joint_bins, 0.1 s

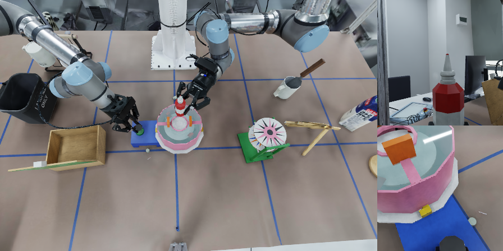R joints 40 -66 89 -43 113 12, 526 -172 102, 24 44 -87, 88 -48 0, 28. L joints -21 -129 -102 19 55 -197, 525 19 252, 78 -63 -3, -63 -78 -2, 37. Camera 852 -1 823, -41 6 -91, 6 100 4

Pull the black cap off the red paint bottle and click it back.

128 128 128 128 128 128 1 128 128 128 128 128 128 0
